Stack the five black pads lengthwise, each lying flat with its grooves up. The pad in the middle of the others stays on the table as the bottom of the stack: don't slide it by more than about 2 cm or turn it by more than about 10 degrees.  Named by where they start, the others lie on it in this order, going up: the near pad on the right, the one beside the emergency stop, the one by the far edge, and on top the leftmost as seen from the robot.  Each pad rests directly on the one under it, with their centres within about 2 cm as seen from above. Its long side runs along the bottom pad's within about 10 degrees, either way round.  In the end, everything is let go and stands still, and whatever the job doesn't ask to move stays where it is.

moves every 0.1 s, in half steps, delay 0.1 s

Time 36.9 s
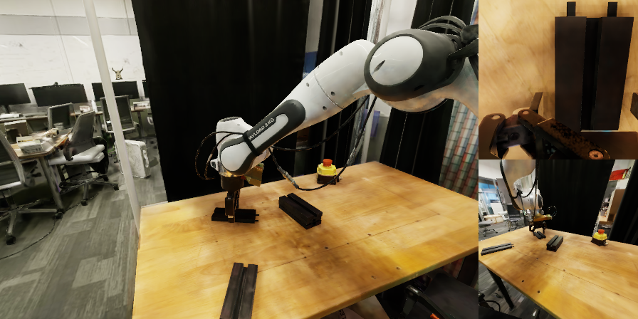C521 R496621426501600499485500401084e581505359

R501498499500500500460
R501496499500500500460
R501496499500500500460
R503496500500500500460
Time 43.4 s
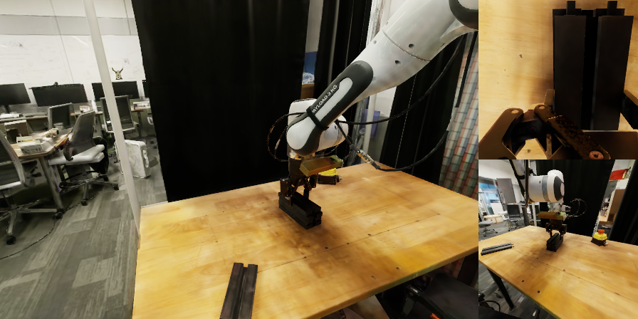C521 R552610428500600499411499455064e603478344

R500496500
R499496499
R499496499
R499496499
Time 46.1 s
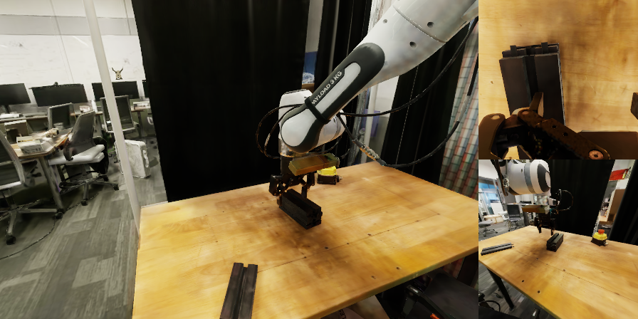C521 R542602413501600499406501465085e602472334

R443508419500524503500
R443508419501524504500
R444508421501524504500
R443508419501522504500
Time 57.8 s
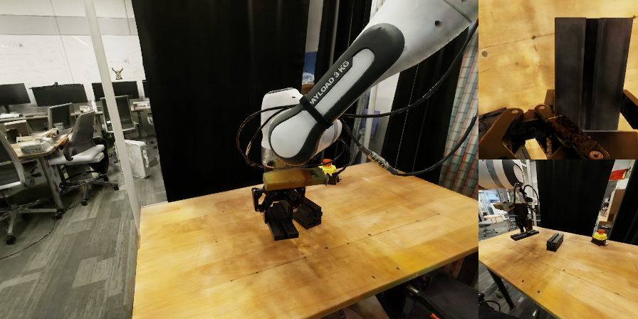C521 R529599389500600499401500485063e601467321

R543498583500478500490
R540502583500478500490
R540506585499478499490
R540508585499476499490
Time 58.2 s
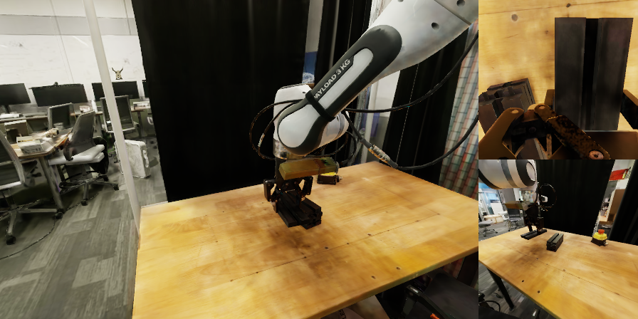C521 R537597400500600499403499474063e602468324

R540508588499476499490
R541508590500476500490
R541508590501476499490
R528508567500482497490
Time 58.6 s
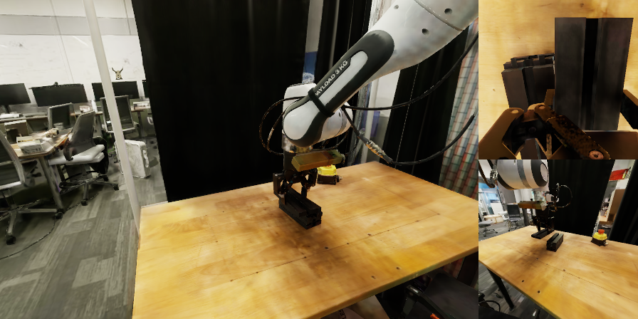C521 R545597411499600499407499464063e604469329

R524510562500484497490
R523510558500486497490
R519508553500488497490
R519516550500490497490
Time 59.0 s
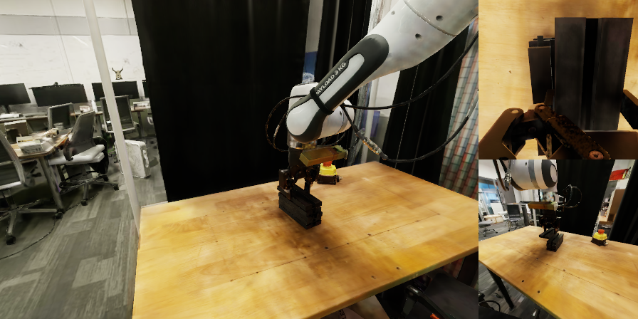C521 R550598419499600499409498458063e604471333

R516520545502492496490
R514524539502494496490
R508522533
R503522527
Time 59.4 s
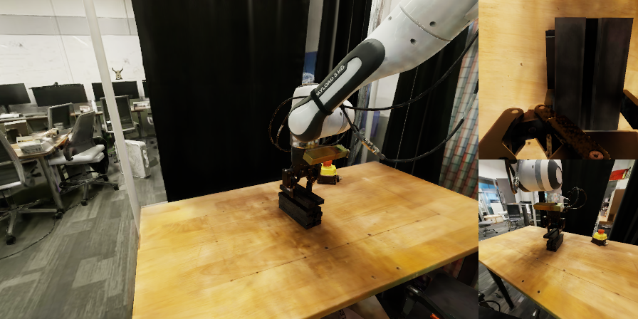C521 R552600423499600498410498456063e605472336

R500522524
R500524521
R500524521
R499524523
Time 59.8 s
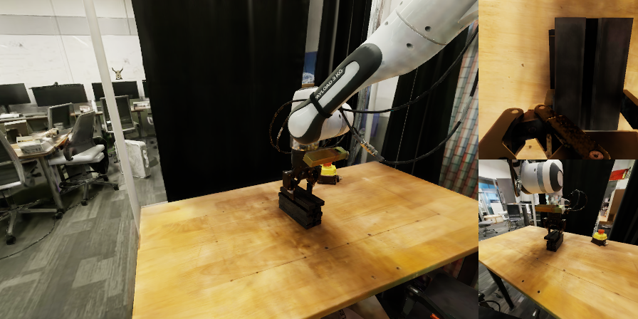C521 R553602423499600497410498456063e604473337

R497524524504498499490
R497520524506498500490
R497516524507498499490
R496512522507496499490
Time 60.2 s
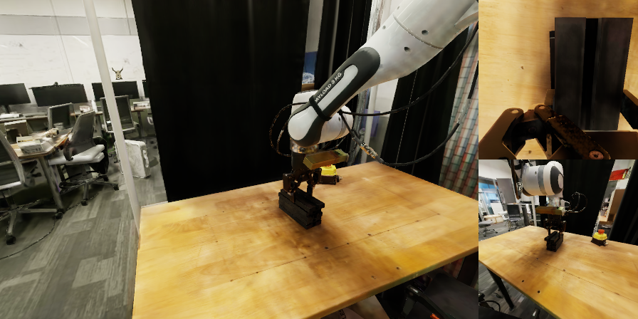C521 R553604423499600496410498456063e604474339

R496510522507496499490
R496508522506496497490
R496508520506498497490
R496508517
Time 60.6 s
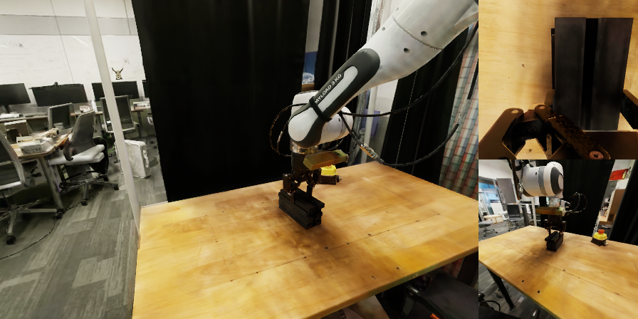C521 R553604424500600497411499455063e604474339

R495508513
R497504508
R497500503
hold
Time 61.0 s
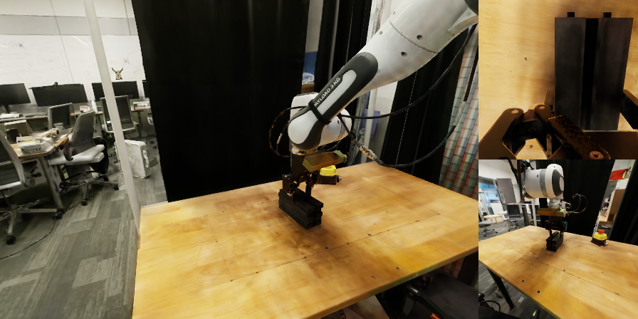C521 R553605427500600499411500454063e604475341

R497498497
R499498496
hold
hold
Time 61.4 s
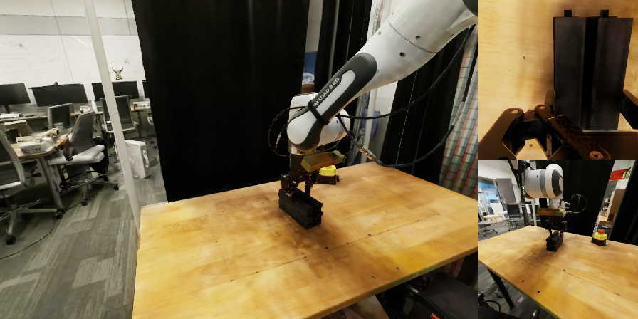C521 R552605427500600499411500455063e603476341

R503498497
R503498497
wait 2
R503498497500498500521
R503498497500498500521
R503488497500498500521
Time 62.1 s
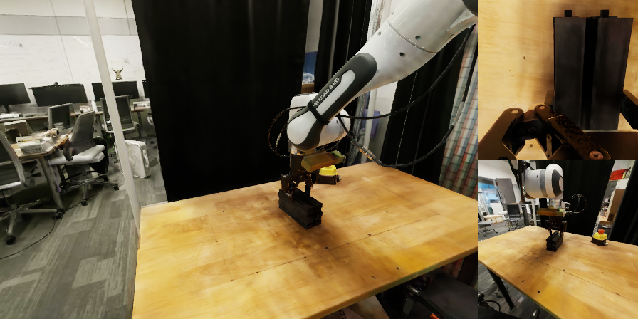C521 R552605427500600499411500455067e603476341

R503478497500498500514
R503448497500498500505
R502422496
R502400493
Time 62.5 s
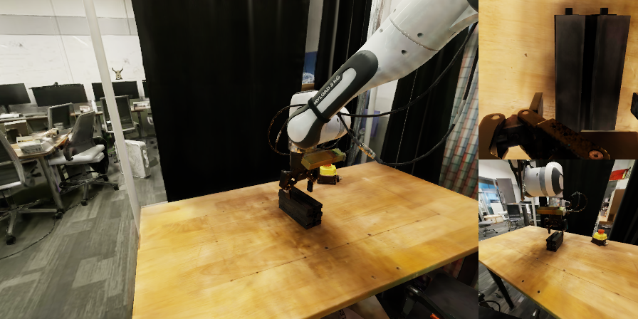C521 R553602427501600500411501455085e604475339

R499390490
R498404486
R497424484494498505500
R497456484493498504500
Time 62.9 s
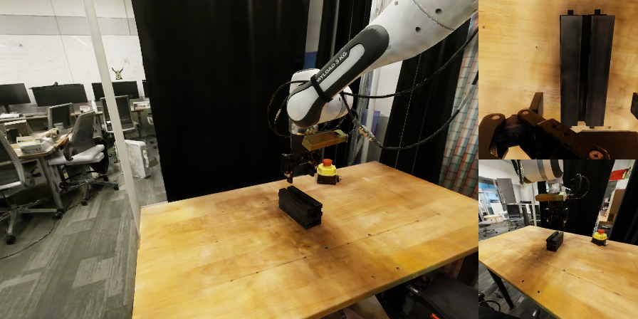C521 R553588428502600502410503456085e605471333

R496480487493496504500
R495496488493496504500
R493500490493496504500
R493500490493496504500
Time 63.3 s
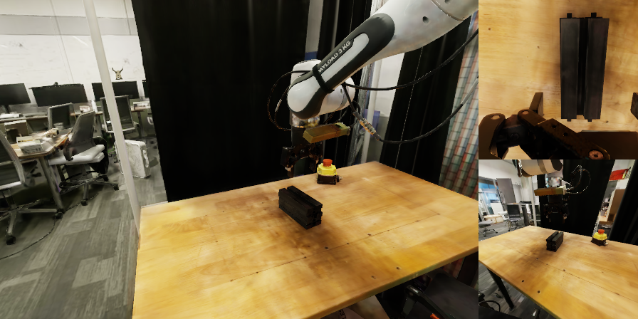C521 R553584428502600502410503456085e606469330

R493500490493496504500
R495500494496496504500
hold
hold
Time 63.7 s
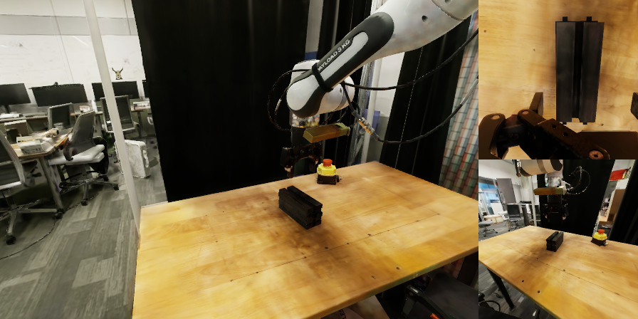C521 R553584426501600500411501455085e606469330

hold
hold
hold
hold
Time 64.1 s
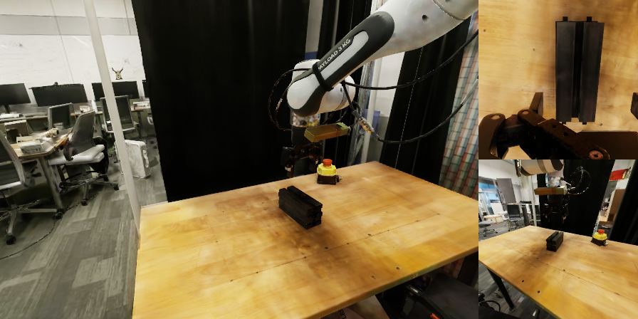C521 R553584426500600499411500454085e606469330

hold
hold
hold
hold
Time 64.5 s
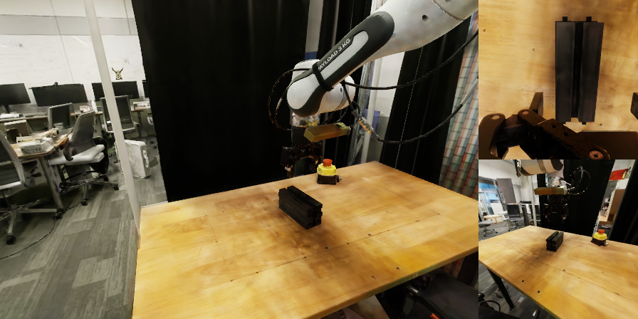C521 R553584426500600499411500454085e606469330

hold
hold
hold
hold
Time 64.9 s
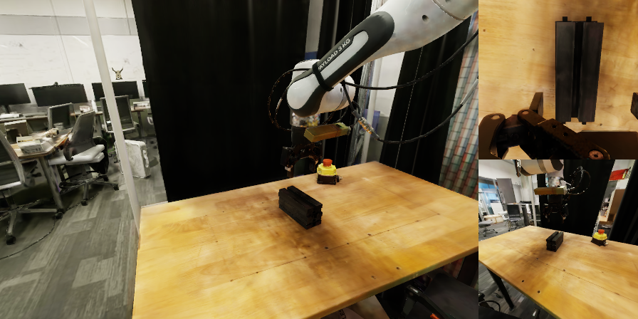C521 R553584426500600499411500454085e606469330

hold
hold
hold
hold
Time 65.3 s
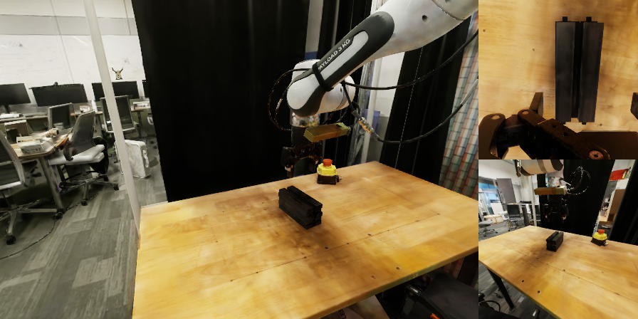C521 R553584426500600499411500454085e606469330

done
